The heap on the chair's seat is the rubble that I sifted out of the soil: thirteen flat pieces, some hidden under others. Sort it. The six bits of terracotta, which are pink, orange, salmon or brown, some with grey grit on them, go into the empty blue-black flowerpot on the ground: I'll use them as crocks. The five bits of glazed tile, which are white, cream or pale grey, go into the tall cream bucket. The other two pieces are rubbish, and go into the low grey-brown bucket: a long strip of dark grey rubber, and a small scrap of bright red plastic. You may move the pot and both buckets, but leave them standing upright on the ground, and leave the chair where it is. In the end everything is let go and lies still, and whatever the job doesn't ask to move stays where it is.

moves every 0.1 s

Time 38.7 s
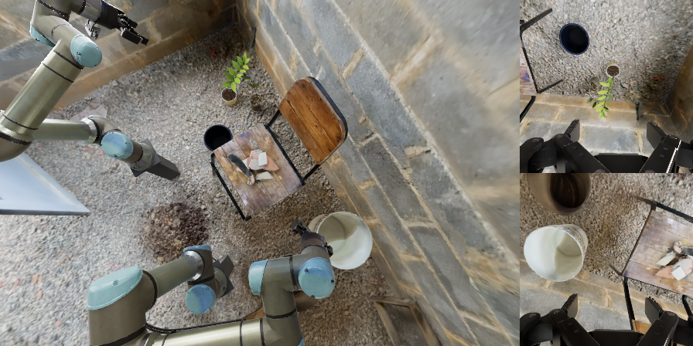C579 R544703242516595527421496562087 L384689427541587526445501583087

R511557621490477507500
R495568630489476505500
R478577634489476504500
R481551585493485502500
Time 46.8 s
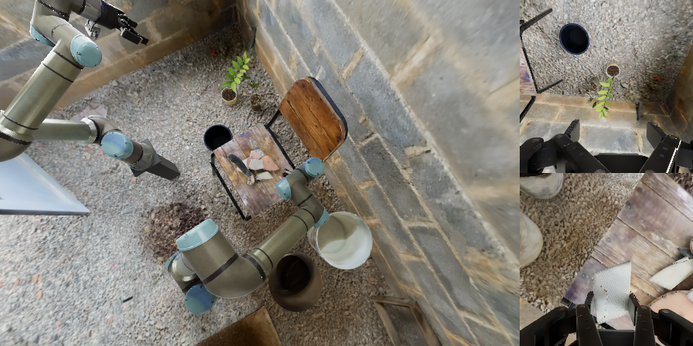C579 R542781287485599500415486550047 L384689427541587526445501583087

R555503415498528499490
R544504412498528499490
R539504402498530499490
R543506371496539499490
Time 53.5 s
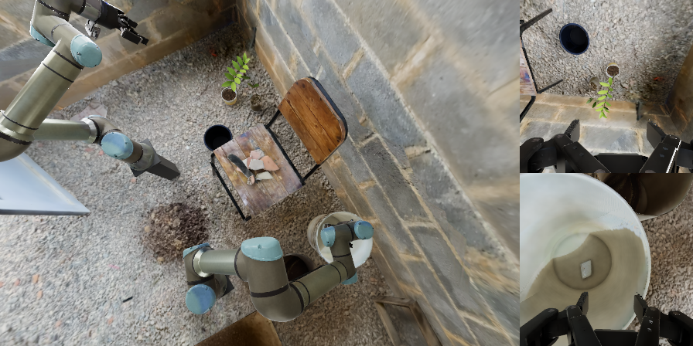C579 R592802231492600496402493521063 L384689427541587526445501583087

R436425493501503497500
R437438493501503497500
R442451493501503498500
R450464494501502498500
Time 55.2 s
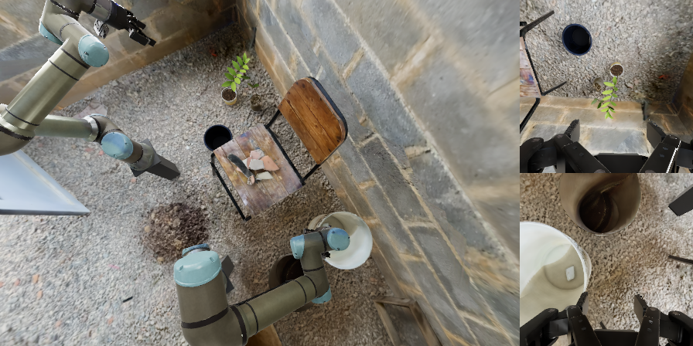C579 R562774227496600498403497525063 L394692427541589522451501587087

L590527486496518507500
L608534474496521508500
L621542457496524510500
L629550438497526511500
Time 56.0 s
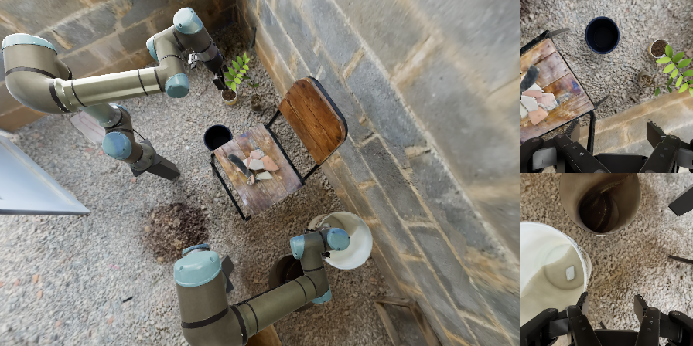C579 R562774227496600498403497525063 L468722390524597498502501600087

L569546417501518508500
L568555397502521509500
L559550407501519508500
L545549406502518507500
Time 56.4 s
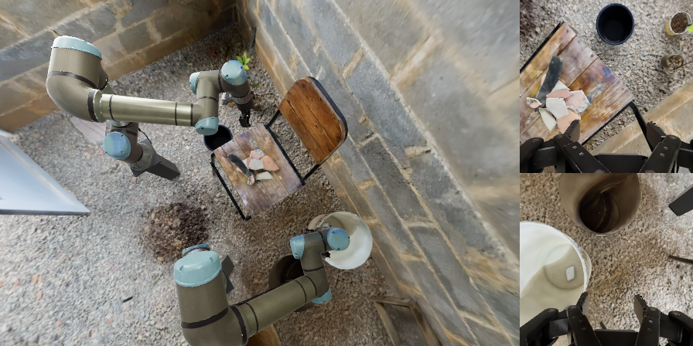C579 R562774227496600498403497525063 L490739358514599495525501597087

L539554394503519507500
L533547406503516506500
L519543416503514505500
L513545413503515505500
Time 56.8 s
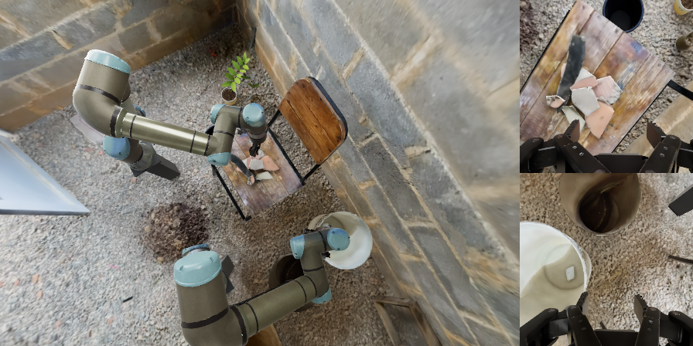C579 R562774227496600498403497525063 L500757324505600497544500590087

L512555392504518506500
L504542420503513505500
L501525451502508503500
L500511479501503501500
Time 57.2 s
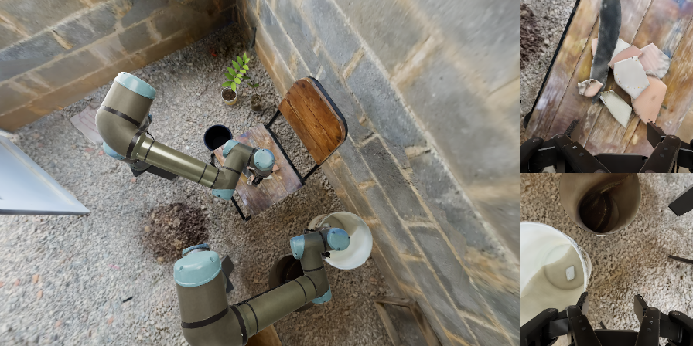C579 R562774227496600498403497525063 L502770297499600500558500582087

L500503495
hold
hold
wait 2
L483514497507500502500
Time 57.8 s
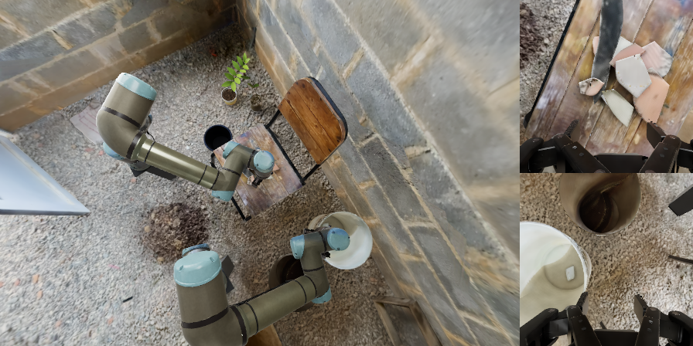C579 R562774227496600498403497525063 L501772296499600501558499582087

L452537494519500504500
L440544494524501503500
L462526497516501501500
L490506499505500500500
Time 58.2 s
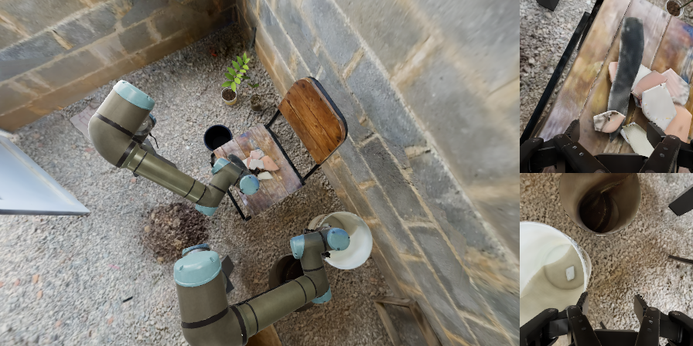C579 R562774227496600498403497525063 L486783295497597523559483579087

hold
hold
hold
hold
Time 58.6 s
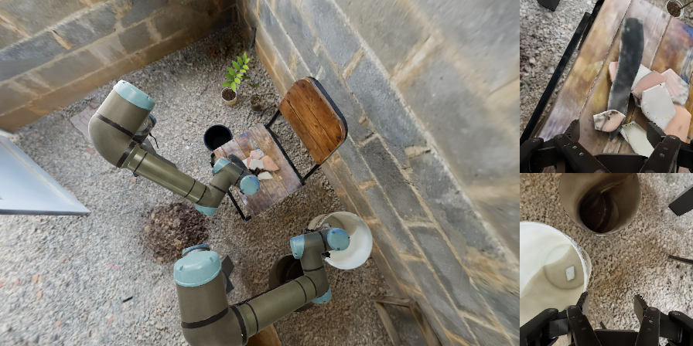C579 R562774227496600498403497525063 L486783295496597523558483579087

L499505501500499500483
L498510502500497500483
L498513503500496501485
L498513503500496501500
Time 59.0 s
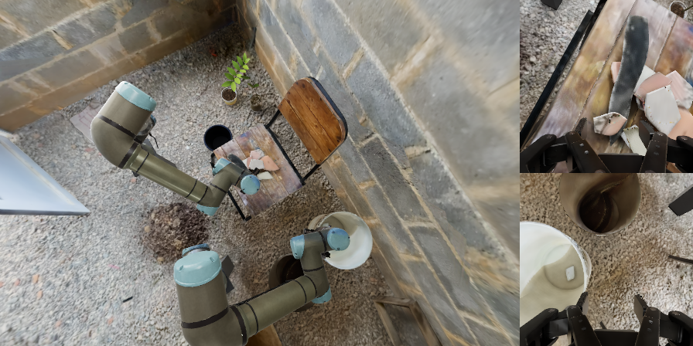C579 R562774227496600498403497525063 L485786295495597523556484581070

L498513502500496501500
L497513502501496500500
L497514503
L498514504
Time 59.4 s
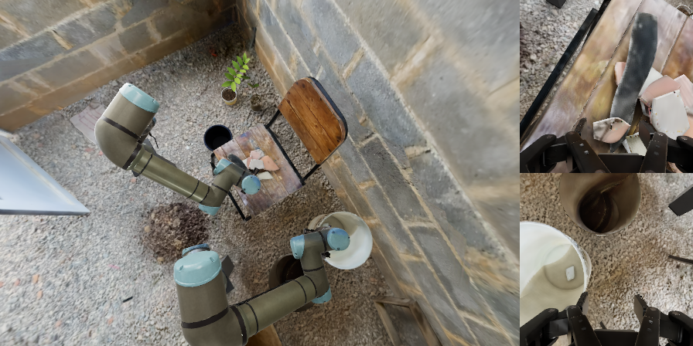C579 R562774227496600498403497525063 L484791296494597524552483584070

L499512503
L499510503
L499507502
L500505501
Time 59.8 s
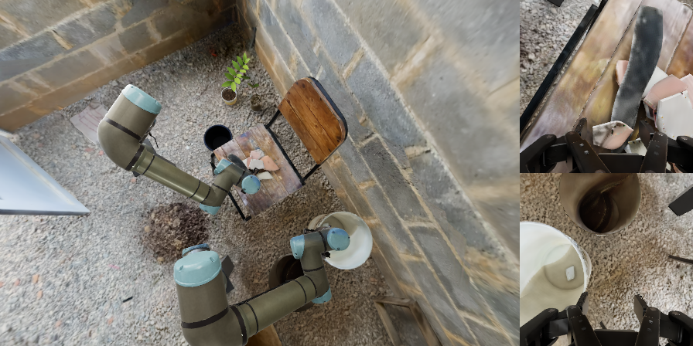C579 R562774227496600498403497525063 L484794297494597524552483584070

L500502501500500500464
L500501501500500500464
L500500500500500500466
L500500500500500500480
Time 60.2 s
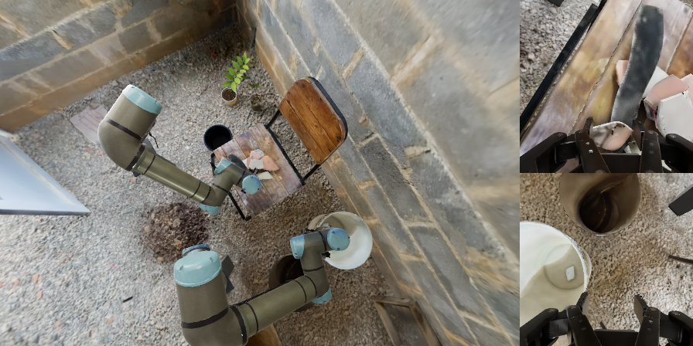C579 R562774227496600498403497525063 L484794297493597524552483584054

L500500500500500500480
L500500500500500500480
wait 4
L500495500
L500489500
L500485500
L501484500
L501485500
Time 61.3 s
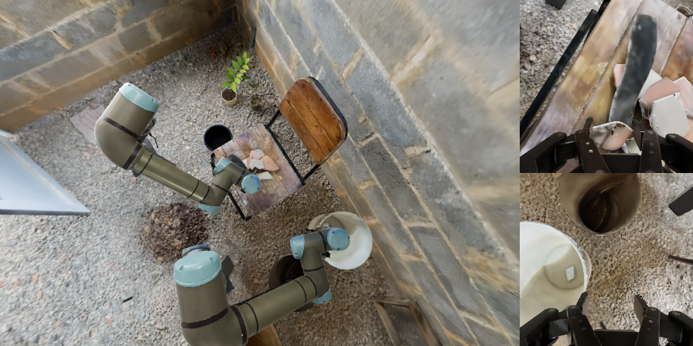C579 R562774227496600498403497525063 L484790297493597524552483584054

L501485500
L501485500
L501485500
L501485500
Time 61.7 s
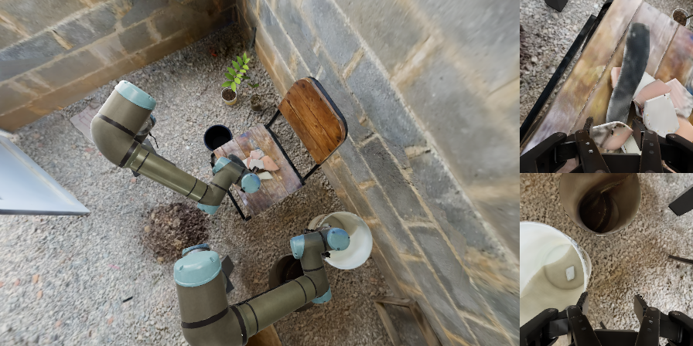C579 R562774227496600498403497525063 L484785297493597524552483584054

L501485499
L501485500
L501485500
L500490500
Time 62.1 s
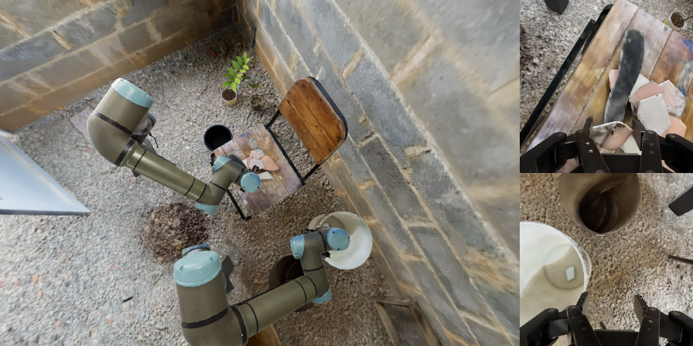C579 R562774227496600498403497525063 L484781297493597524552483584054

L500494499
L500498499
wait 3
L499499509499499500490
L494502536498493499490
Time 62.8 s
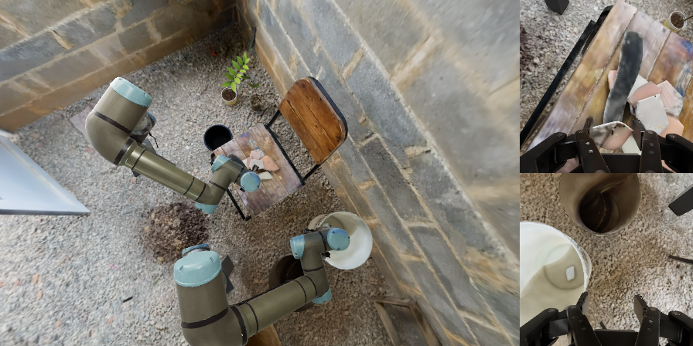C579 R562774227496600498403497525063 L484780299493597523551484584054

L483505574496485498490
L468508608495477496490
L448510628494472495490
L427513636494468494490
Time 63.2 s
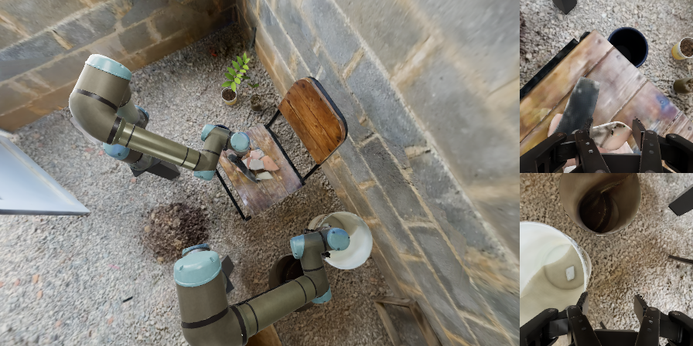C579 R562774227496600498403497525063 L470783338493599515524487596054

L447509587496479496490
L436510581496478495490
L417513581496475494490
L426511571496477495490
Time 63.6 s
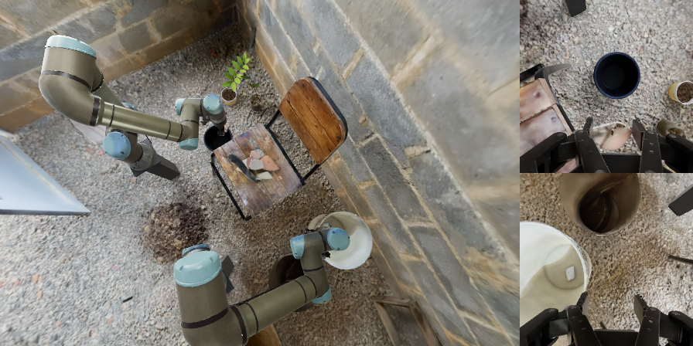C579 R562774227496600498403497525063 L443787371496600507492492599054

L426510553497479495490
L418512547497478494490
L395515552497473493490
L419511531498480494490
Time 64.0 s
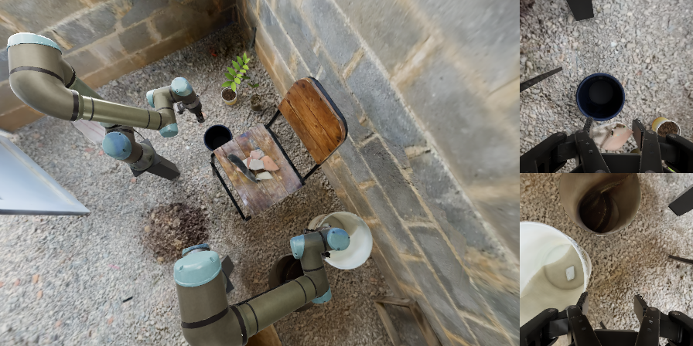C579 R562774227496600498403497525063 L413791388502600503464498593054

L449507515499488497490
L478503506499495499490
L495501501
hold
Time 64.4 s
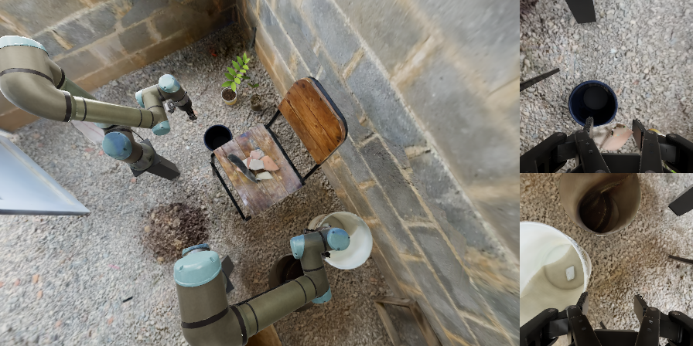C579 R562774227496600498403497525063 L404793391504600503457499590054

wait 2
L501502500
L507506501
L516512503
L525520504499499499490
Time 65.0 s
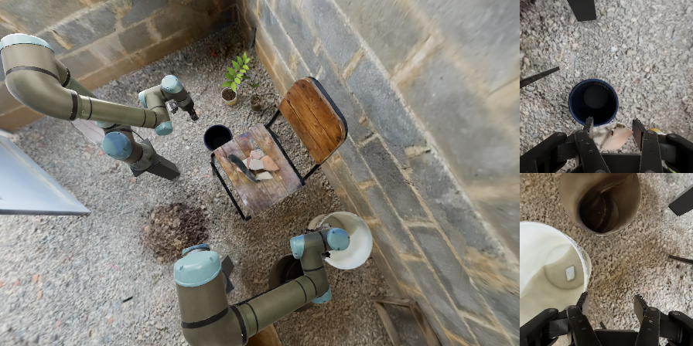C579 R562774227496600498403497525063 L407795391503600502457499590054

L531528504
L535537504498498499490
L539545504498499499490
L539554503497498499490
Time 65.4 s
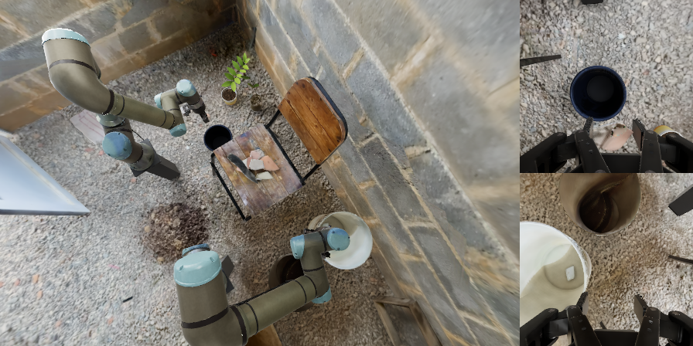C579 R562774227496600498403497525063 L420809393505600500455502590054

L538563501497499500490
L534572499497498500490
L530580496497499500490
L522585494497498499490
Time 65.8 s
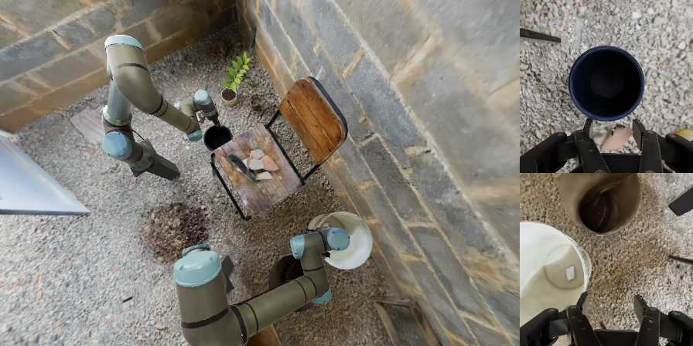C579 R562774227496600498403497525063 L432836392505600496454506588054

L515588491497499499490
L506589489497498500490
L498588486497499500490
L491584485497498500490
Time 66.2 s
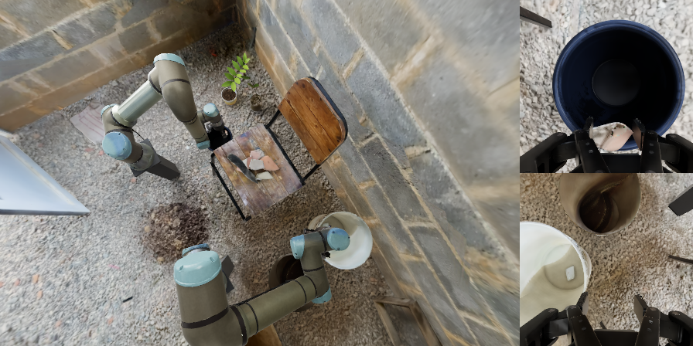C579 R562774227496600498403497525063 L434868388506600493452509587054

L485578484497499500490
L481570484497499500490
L479560485
L480548487499499500490
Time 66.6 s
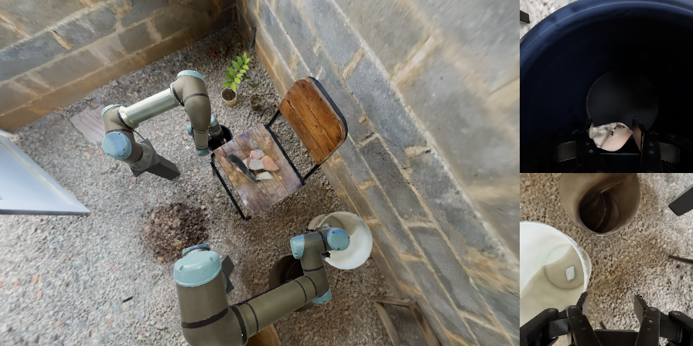C579 R562774227496600498403497525063 L427893383506599490451512586054

L484536490
L490522494
L496510497
L499502500
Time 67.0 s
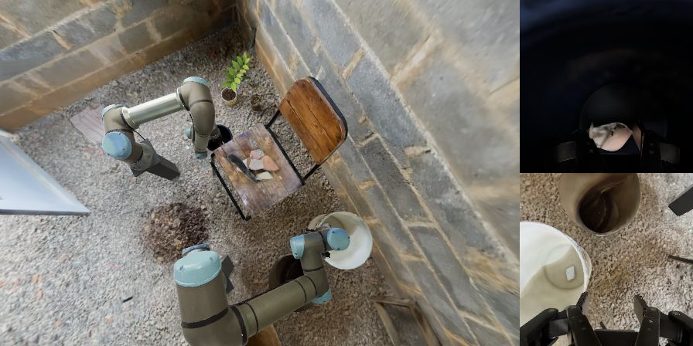C579 R562774227496600498403497525063 L424900381506599490451512586054

hold
hold
hold
L500501500499500500516
L500501500499500500516
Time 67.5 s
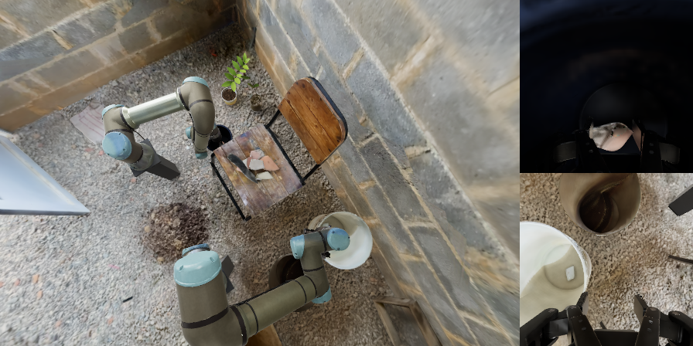C579 R562774227496600498403497525063 L424900381506599489451513586058

L500501500499500500516
L500500500500500500508
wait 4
L501497501
L506488503
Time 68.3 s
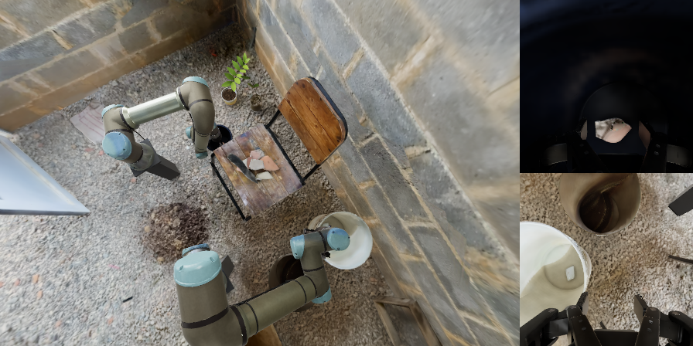C579 R562774227496600498403497525063 L424900381506599489451513586070

L513474507
L520458512501501500500
L523445515501502500500
L522434517501503501500
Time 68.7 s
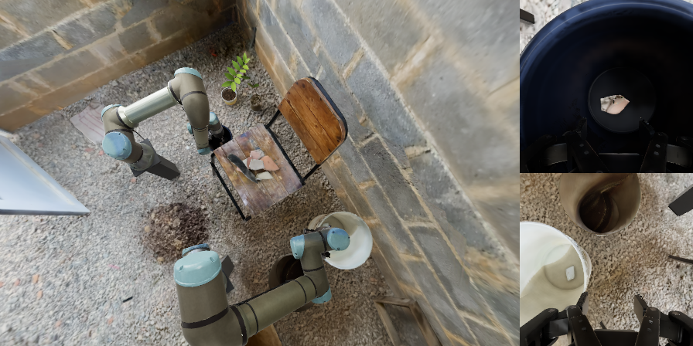C579 R562774227496600498403497525063 L431885385505599489452512587070

L519425517
L514418517501503501500
L508412516
L500410514501503501500
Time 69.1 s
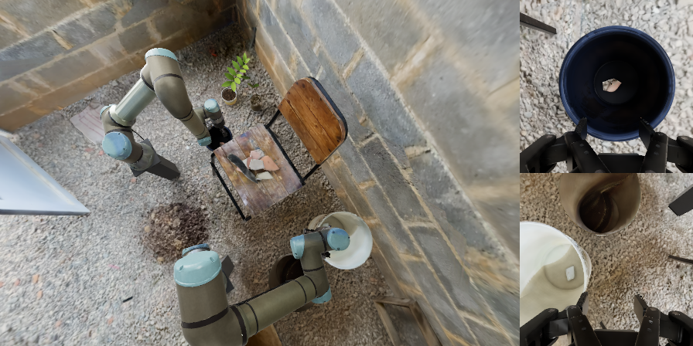C579 R562774227496600498403497525063 L435855390504599490455511588070

L492410511500503501500
L485414508501504501500
L479420505501503500500
L474428503501503500500
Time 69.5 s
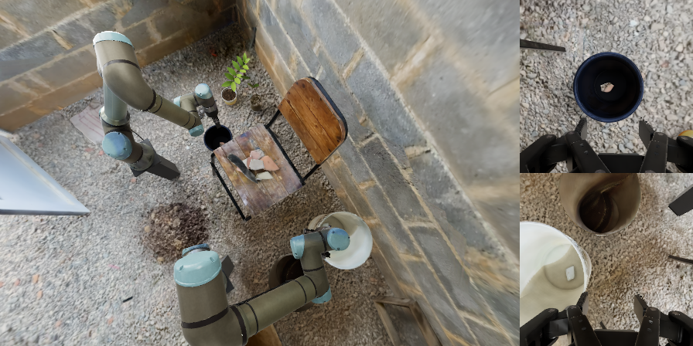C579 R562774227496600498403497525063 L429824393502600491458509590070

L471436501
L472446499500502501500
L475458498
L480470498500502501500
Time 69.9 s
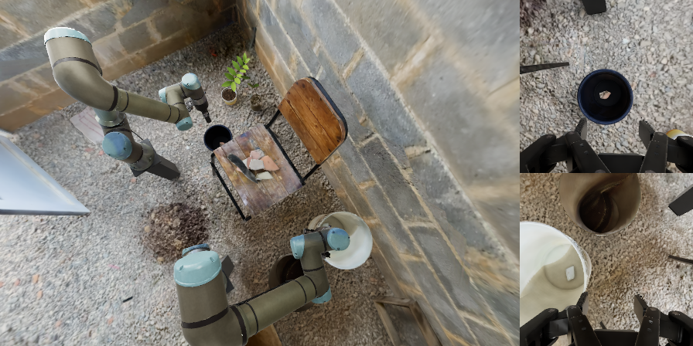C579 R562774227496600498403497525063 L420805393501600490460509591070

L487482499
L494492499
L498498500
hold
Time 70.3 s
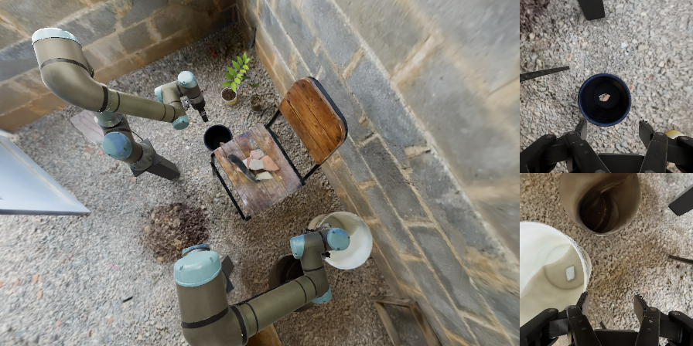C579 R562774227496600498403497525063 L417802392501600490461509592070

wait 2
R497499507500497500500
R488499528501488499500
R475497557501475499500
R459496584502463499500
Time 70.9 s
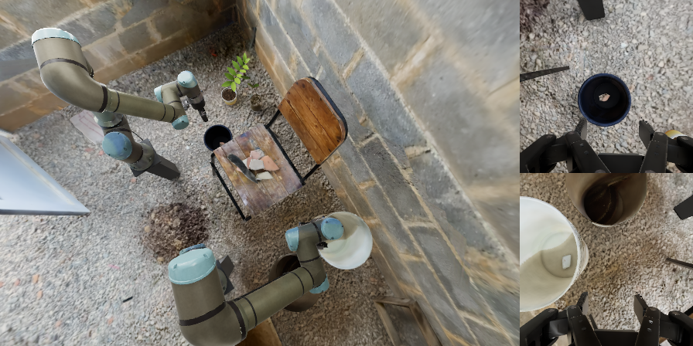C579 R556774240497600498400497505063 L417802392501600490461509592070

R441495601501454500500
R423496610501447500500
R406495612501442499500
R394495605502441499500
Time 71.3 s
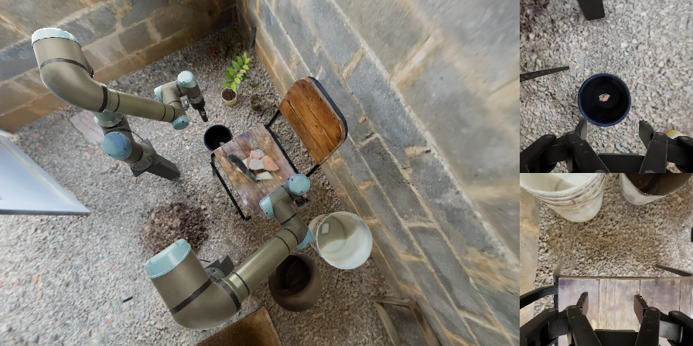C579 R527772280499600498420498441063 L417802392501600490461509592070

R386494592502443499500
R388495576502449500500
R398496559501456500500
R418497541501466500500
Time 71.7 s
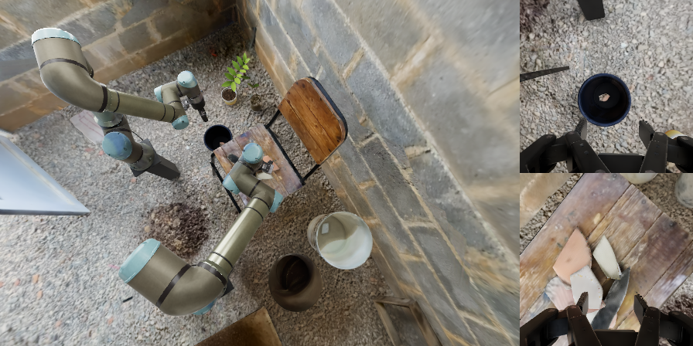C579 R487770307500600500470500405063 L417802392501600490461509592070

R447498523500478499500
R477499509500490500500
R496499503
hold
